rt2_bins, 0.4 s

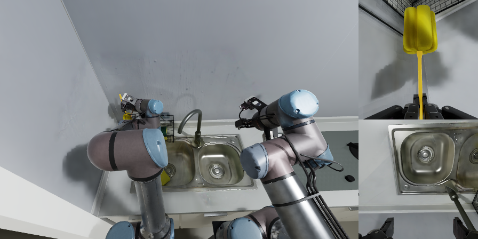R 368 -306 417, 48 -1 -88, 3 100 0, 88. L 679 352 284, 50 78 -37, -81 58 13, 6. Camera -62 7 957, 67 -1 -75, -2 -100 -1

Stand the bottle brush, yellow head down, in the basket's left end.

0 128 128 128 128 128 128 0 128 128 128 128 128 127 255
